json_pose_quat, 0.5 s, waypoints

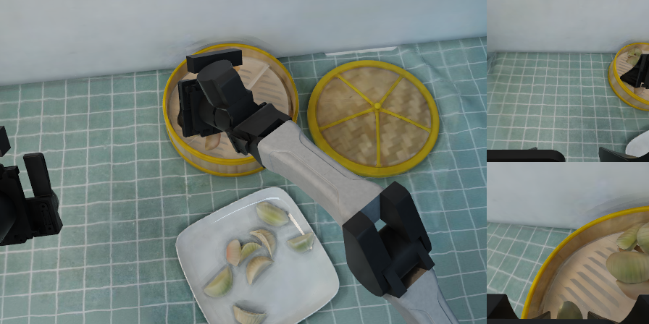R 559 74 49, 66 45 -60, 30 -89 -34, 44. L 338 294 268, 73 -2 -68, -1 -100 2, 73. Camera 85 40 910, 40 -5 -92, -14 -99 0
{"right": {"position": [0.559, 0.074, 0.049], "rotation": [0.220, -0.892, -0.072, -0.388], "gripper": 0.044}, "left": {"position": [0.338, 0.294, 0.268], "rotation": [0.010, 0.917, 0.000, 0.398], "gripper": 0.073}}

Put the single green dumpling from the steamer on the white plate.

{"right": {"position": [0.560, 0.075, 0.041], "rotation": [0.214, -0.894, -0.080, -0.386], "gripper": 0.046}}
